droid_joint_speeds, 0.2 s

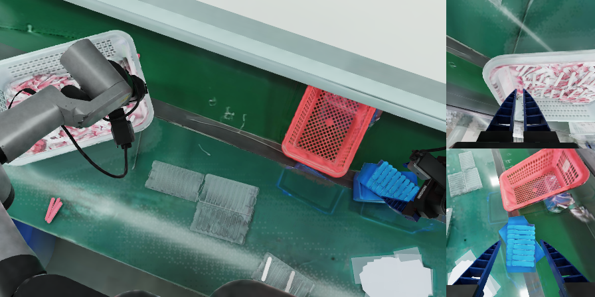R joints -46 -43 19 -54 98 -76 11, 480 -226 96, 16 57 -81, 96 -27 0, 85. L joints -44 67 -49 -81 -119 -64 28, 451 410 81, 23 14 -96, -59 80 -3, 13. Camera 109 32 1129, 28 11 -95, 36 -93 0

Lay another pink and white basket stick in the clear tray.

[0.00, 0.00, 0.00, 0.00, 0.00, 0.00, 0.00, 0.16, 0.11, 0.05, -0.26, 0.29, 0.02, 0.45, 0.02, 0.86]
